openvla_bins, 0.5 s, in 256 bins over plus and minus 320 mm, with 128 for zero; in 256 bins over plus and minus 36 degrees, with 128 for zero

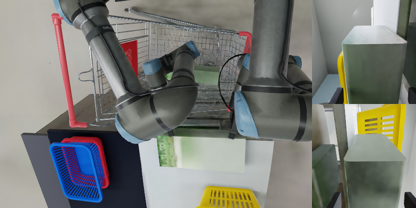R 306 119 934, -13 90 41, -26 37 -89, 87. L 78 120 1000, 30 91 29, 25 -37 89, 87. Camera 872, -23 39 -89

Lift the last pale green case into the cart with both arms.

129 133 130 128 128 128 255 129 133 130 128 128 128 255
